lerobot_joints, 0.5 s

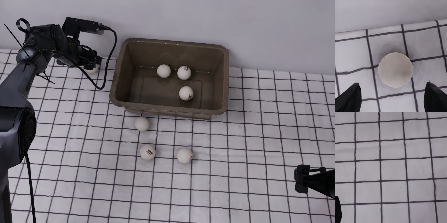R joints -1 66 -36 1 34 -2, 274 -293 144, 49 1 -87, 1 -100 0, 100. L joints 2 134 -112 -12 45 16, 571 303 71, 44 -8 -89, -13 -99 3, 53. Camera 2 8 815, 50 5 -86, 11 -99 0
{"right_j1.pos": -0.6, "right_j2.pos": 66.3, "right_j3.pos": -36.0, "right_j4.pos": 1.3, "right_j5.pos": 33.6, "right_j6.pos": -1.5, "right_grip.pos": 99, "left_j1.pos": 2.3, "left_j2.pos": 134.4, "left_j3.pos": -111.8, "left_j4.pos": -12.1, "left_j5.pos": 45.3, "left_j6.pos": 16.2, "left_grip.pos": 53}

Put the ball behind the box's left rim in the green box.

{"right_j1.pos": -0.6, "right_j2.pos": 66.3, "right_j3.pos": -36.0, "right_j4.pos": 1.3, "right_j5.pos": 33.6, "right_j6.pos": -1.5, "right_grip.pos": 100, "left_j1.pos": 1.7, "left_j2.pos": 138.6, "left_j3.pos": -114.9, "left_j4.pos": -12.5, "left_j5.pos": 44.0, "left_j6.pos": 16.6, "left_grip.pos": 59}
